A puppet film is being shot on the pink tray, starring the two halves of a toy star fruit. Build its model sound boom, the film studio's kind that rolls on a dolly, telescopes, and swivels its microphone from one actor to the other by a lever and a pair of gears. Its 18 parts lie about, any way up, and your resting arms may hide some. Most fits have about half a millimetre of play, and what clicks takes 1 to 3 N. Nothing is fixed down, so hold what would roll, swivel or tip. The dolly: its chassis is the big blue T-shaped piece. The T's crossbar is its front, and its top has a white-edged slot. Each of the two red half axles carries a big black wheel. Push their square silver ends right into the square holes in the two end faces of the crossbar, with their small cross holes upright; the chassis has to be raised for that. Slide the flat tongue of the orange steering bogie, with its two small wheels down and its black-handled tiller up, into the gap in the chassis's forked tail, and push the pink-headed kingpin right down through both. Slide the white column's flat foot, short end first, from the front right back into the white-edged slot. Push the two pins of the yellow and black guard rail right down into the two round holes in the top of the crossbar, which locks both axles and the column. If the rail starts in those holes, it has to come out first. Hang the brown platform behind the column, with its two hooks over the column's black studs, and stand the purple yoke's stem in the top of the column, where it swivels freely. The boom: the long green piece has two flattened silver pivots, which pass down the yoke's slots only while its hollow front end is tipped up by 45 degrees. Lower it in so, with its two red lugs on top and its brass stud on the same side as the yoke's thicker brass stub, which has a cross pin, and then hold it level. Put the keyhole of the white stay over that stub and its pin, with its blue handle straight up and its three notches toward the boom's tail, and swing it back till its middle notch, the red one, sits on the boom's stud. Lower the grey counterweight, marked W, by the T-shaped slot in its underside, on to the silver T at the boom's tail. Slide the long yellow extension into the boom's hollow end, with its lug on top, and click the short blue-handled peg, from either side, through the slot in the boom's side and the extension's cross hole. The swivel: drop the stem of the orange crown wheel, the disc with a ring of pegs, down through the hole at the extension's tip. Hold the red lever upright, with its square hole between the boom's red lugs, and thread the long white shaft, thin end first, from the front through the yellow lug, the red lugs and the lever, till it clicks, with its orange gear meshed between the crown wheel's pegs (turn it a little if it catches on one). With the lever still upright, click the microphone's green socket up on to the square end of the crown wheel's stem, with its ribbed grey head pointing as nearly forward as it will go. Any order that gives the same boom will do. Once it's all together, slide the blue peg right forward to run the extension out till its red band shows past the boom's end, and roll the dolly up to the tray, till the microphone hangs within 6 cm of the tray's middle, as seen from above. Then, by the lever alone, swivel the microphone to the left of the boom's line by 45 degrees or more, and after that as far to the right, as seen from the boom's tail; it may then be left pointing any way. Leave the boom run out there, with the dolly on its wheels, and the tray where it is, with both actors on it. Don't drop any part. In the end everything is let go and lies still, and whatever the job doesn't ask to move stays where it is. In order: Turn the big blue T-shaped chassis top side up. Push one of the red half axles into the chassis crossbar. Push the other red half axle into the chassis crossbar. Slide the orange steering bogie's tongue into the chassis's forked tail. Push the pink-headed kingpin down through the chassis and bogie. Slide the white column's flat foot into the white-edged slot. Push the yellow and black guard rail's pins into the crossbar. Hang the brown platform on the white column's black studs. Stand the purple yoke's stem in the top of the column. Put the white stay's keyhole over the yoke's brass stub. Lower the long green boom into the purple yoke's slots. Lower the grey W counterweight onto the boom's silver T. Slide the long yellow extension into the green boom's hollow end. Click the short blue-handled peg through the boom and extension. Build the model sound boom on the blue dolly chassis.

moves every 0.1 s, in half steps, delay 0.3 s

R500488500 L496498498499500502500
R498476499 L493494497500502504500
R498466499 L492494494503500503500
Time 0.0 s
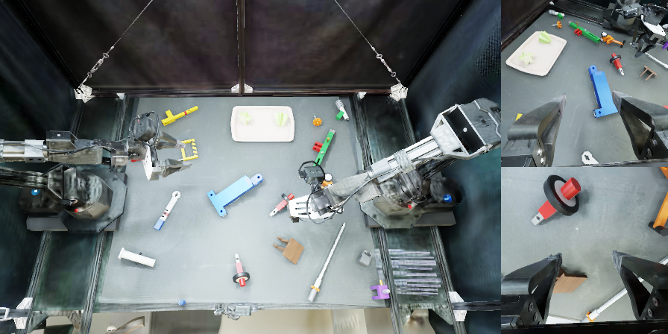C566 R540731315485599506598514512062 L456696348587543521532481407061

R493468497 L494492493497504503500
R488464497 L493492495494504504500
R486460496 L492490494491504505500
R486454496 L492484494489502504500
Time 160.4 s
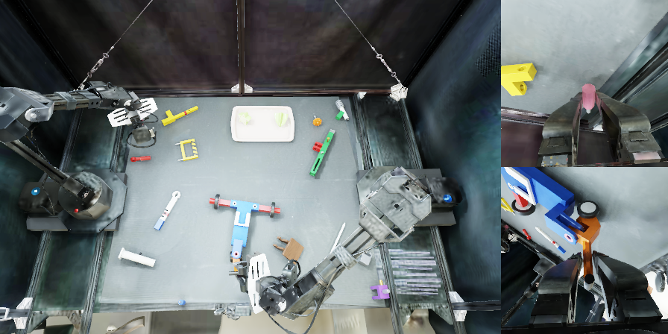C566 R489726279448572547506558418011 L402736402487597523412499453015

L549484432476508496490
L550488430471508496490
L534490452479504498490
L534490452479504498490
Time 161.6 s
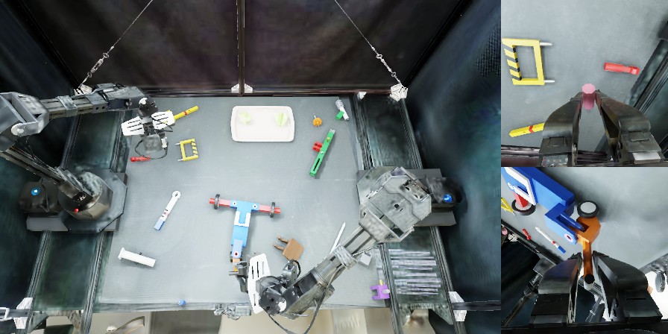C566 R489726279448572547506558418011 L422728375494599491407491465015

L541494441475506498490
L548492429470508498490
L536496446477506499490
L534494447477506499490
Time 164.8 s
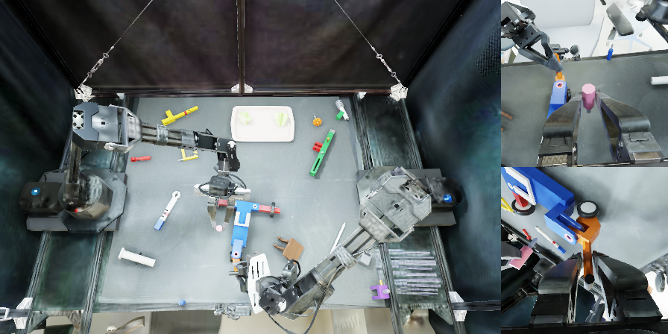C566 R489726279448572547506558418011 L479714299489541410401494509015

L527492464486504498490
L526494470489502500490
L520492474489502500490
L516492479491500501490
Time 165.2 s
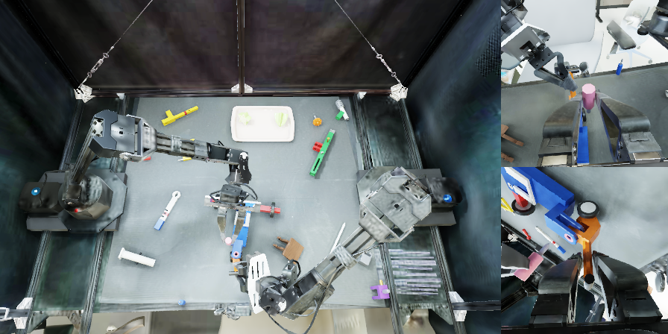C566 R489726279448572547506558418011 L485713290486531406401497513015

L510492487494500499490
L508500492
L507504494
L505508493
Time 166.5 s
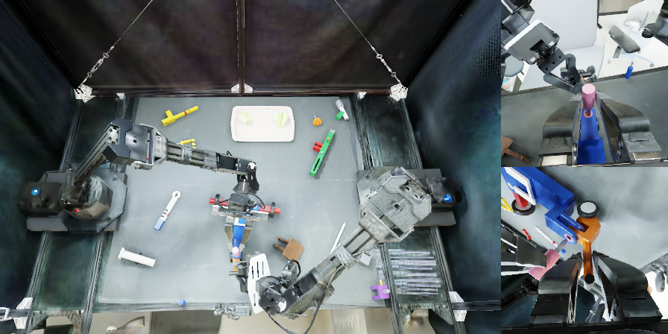C566 R489726279448572547506558418011 L489716285485527405401498515015

hold
hold
L501500503
L501502503497498501490
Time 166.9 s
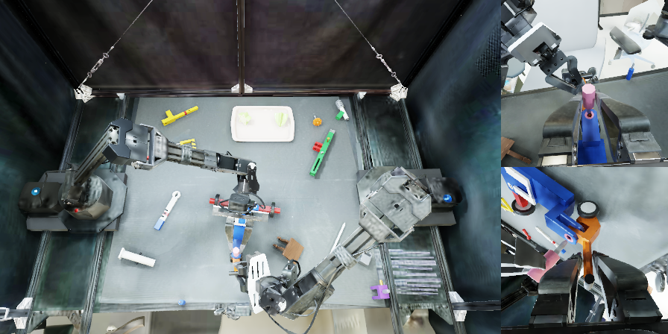C566 R489726279448572547506558418011 L490715284486526405401499515015

L499504502
L499504502
L497506501
L497508503
L497508503
L497508503
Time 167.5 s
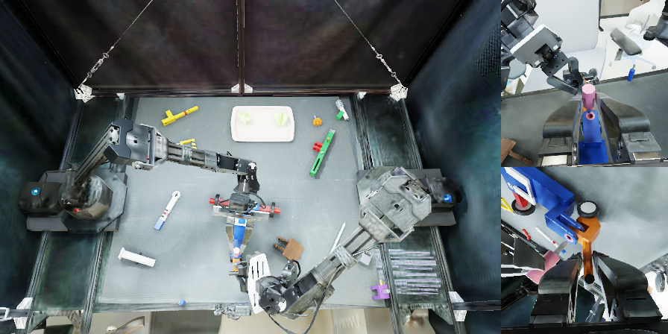C566 R489726279448572547506558418011 L490715284486525404401499514015

L497508501
L497508503
L497510503
L497510503
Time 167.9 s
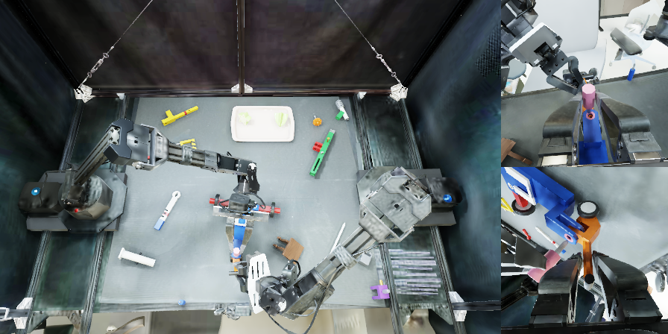C566 R489726279448572547506558418011 L490715284486525404401500514015

L497516503
L497518503
L497516503
L497512503
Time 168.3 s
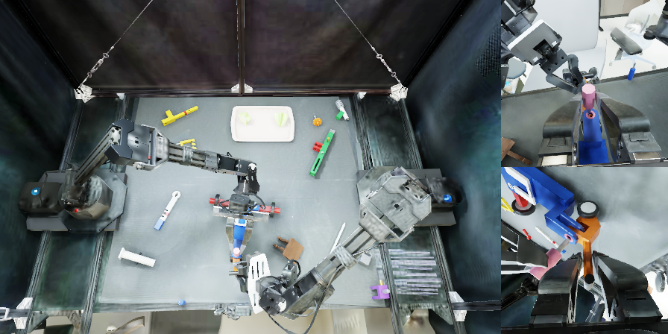C566 R489726279448572547506558418011 L490716284486525404401500514015

L496510505
L496512505
L496512505
L496512505
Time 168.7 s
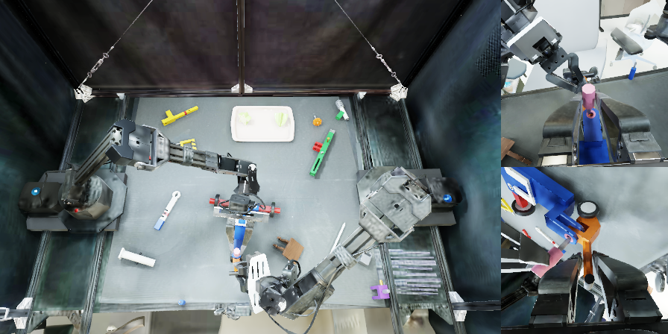C566 R489726279448572547506557418011 L490717284486524404401500514015

L495512502
L495510502
L497510503
L497510503
L497508503
L497508503
L497508501
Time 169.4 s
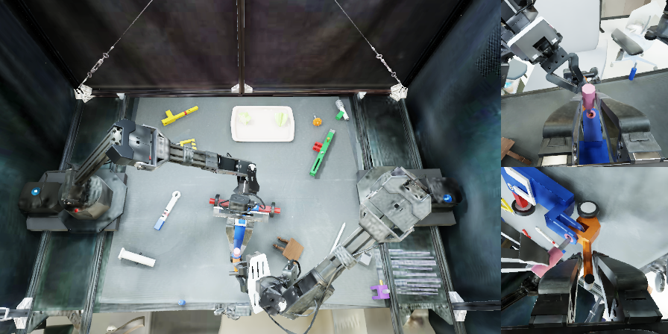C566 R489726279448572547506557418011 L490717284487524404401500514015

L498508504
L497508503
L497508503
L497508503
L497508503
L497508503
L497506503
L497498503
L497486503
L497478503
L497470503
L498472504
L502470501
L502474501
L503478499
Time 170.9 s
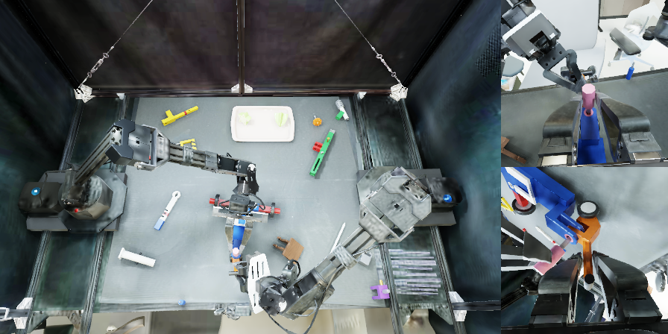C566 R489726279448571547506558419011 L489717284486525404401497514015

L504478502
L504478502
L504476500
L504476500
L504476500
L504476500
L504482502
L503488499
L503492499
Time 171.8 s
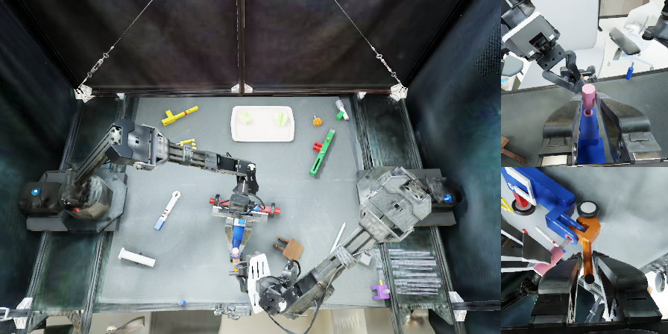C566 R489726279448572547506558418011 L489717285486525404401497514015

L504494502
L502498501
hold
hold
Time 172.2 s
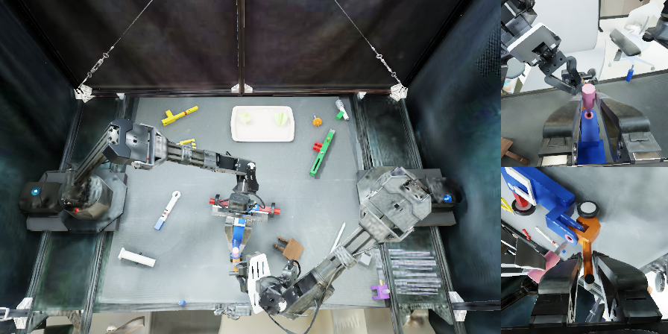C566 R489726279448572547506558418011 L489715284486525404401498514015

L499500502503502499490
L498502506
L498502506
L500504504
L499508502
L499510502
L499512502
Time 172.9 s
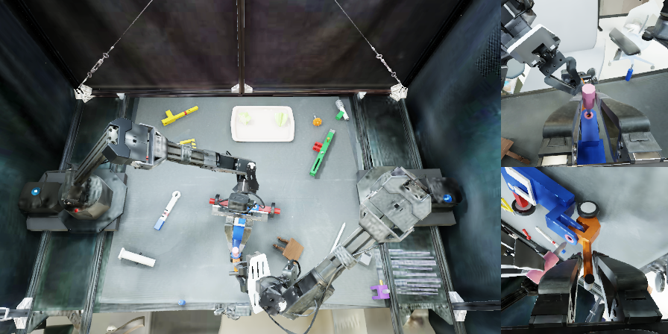C566 R489726279448572547506558418011 L489715285485525404401499515015

L499510502
L499514502
L499514502
L499516502
L499516502
L500518504
L500518504
L499524502
L499530502
L499528502
L497526501
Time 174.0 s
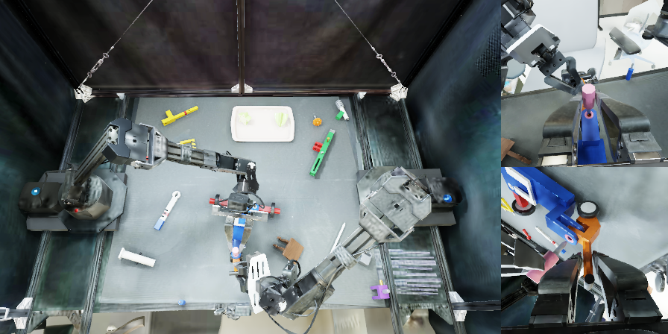C566 R489726279448572547506558418011 L489715285486526404401500515015

L497524503
L497524503
L499516502
L499510502
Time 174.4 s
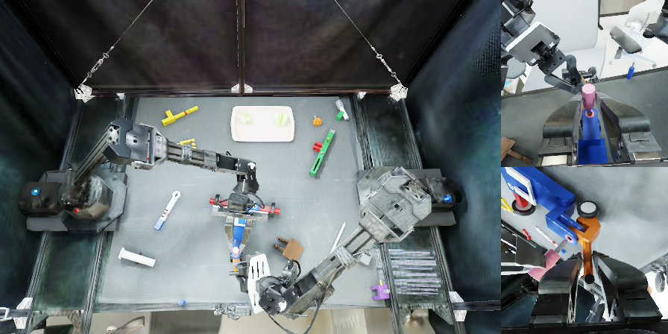C566 R489726279448572547506558418011 L490716285486526404401500515015

L500506500
L497504501
hold
hold
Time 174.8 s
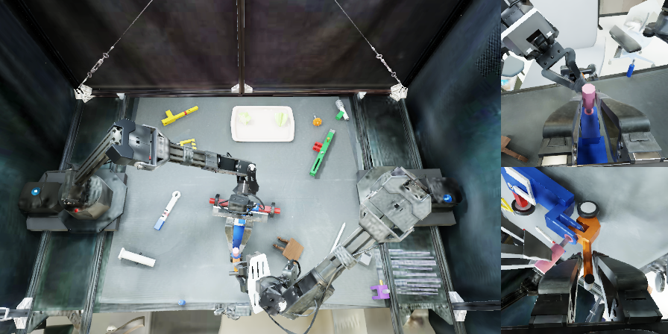C566 R489726279448572547506558418011 L489718285485526404401499515015

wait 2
L500508500
L500514500
L500516500
L500516500
L500512500
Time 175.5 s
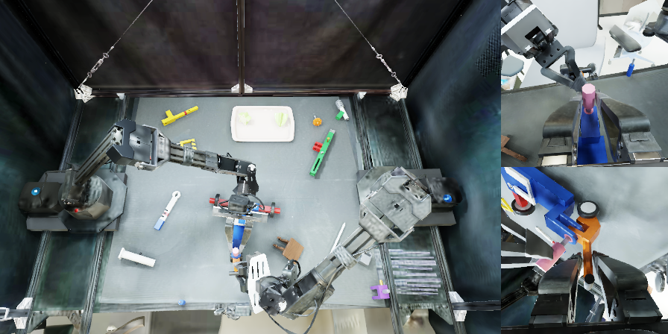C566 R489726279448572547506558418011 L489719285485526405401499515015

L499512502
L498516499498498499490
L500512500
L500504500
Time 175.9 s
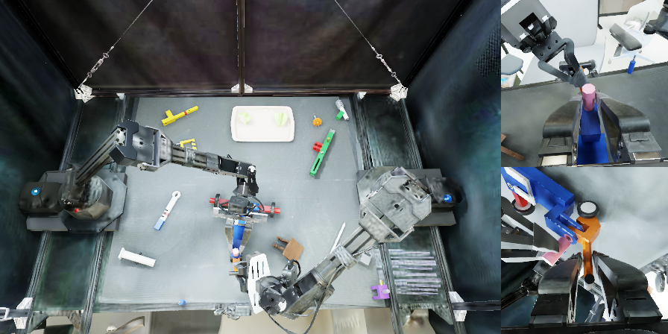C566 R489726279448572547506558418011 L489722285485526405401499515015

hold
hold
L500504500
L500506500
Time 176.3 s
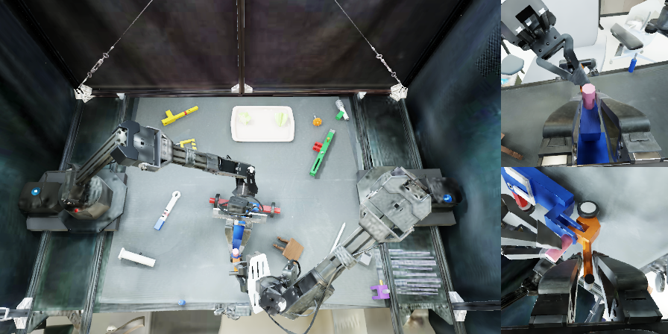C566 R489726279448572547506557418011 L489723285486525404401500514015

hold
L500504500
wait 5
L500502500499500502520
L500500500500500500520
L500500500500502500516
L503492499
L503490499
L503490499
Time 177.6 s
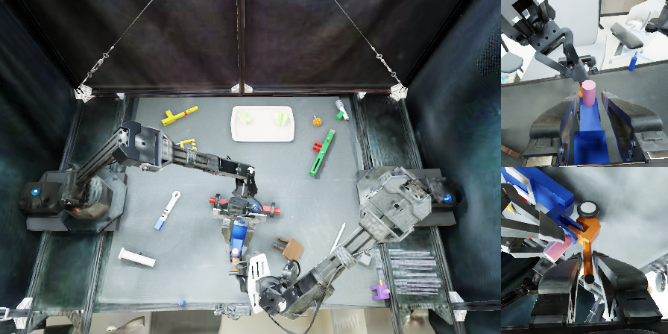C566 R489726279448572547506558419011 L489724285486526404401499514033

L504492500
L505488519
L508484543
L496486550
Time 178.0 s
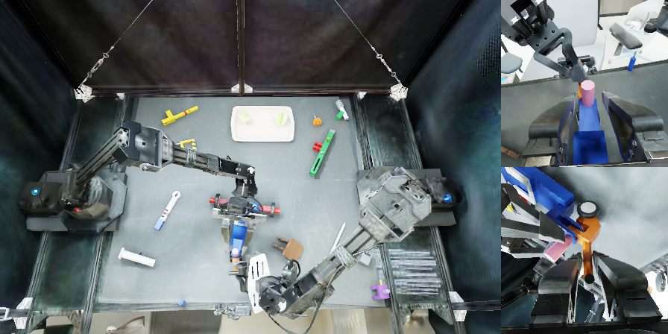C566 R489726279448572547506558419011 L489724285486525404401499514034

L487488545501498503500
L470492529509494515500
L460488513514490523500
L451488507520486530500
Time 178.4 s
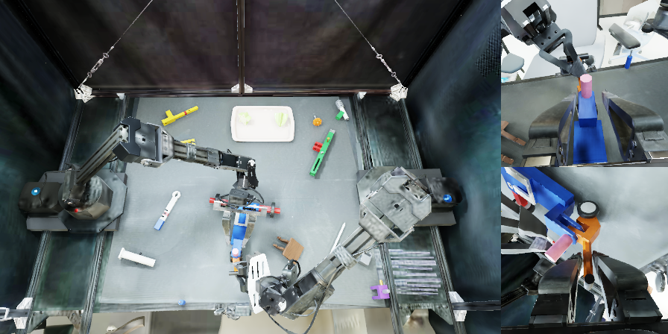C566 R489726279448572547506558419011 L489722290486525404401499515034

L448490504522486534500
L445492500522484534500
L444496498522484536500
L444496498522484536500
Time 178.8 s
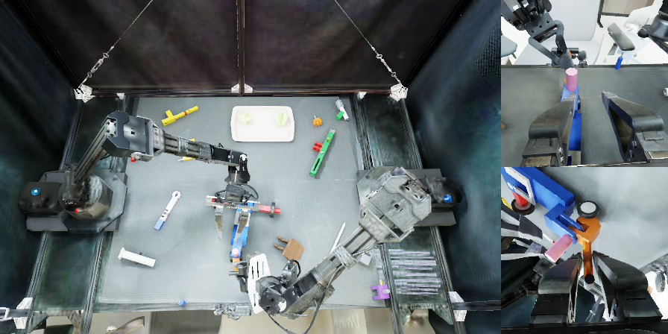C566 R489726279448572547506558418011 L484722294487529405401485509034

L443498495524486536500
L442500492524486536500
L440502492524486536500
L439506489522488536500
